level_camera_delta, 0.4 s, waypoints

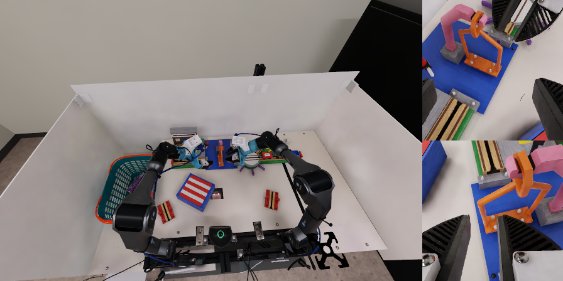R 84 736 469, -69 71 10, 14 0 99, 24. L -38 681 442, 66 66 36, 48 0 -88, 89. Camera 866, -1 79 62, 100 1 0

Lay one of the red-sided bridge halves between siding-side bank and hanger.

R499496497500498500501 L500500500500500500501
